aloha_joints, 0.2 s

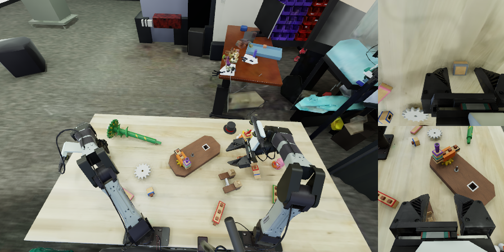R joints -7 107 89 -84 -59 -105, 331 -123 164, -1 87 -50, 100 1 0, 58. L joints 41 140 128 -77 0 -65, 360 559 20, 0 -1 -100, 96 27 0, 61. Camera -58 76 865, 63 1 -78, 4 -100 2
[0.713, 2.452, 2.230, -1.350, 0.008, -1.127, 0.66, -0.125, 1.875, 1.547, -1.470, -1.029, -1.839, 0.62]

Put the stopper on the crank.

[0.714, 2.454, 2.233, -1.352, 0.007, -1.127, 0.23, -0.125, 1.875, 1.547, -1.470, -1.029, -1.839, 0.62]
